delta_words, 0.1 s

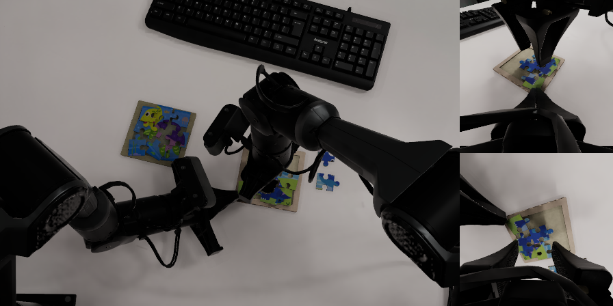R 57 807 246, 3 99 -11, 51 7 86, 52. L -7 837 212, 78 53 33, 39 0 -92, 0. Camera 852, -1 94 33, 100 1 0

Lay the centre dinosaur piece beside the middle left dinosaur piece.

R right 4 down 9 tipright 1 open 1 L left 2 down 3 near 1 tipnear 1 tipleft 1
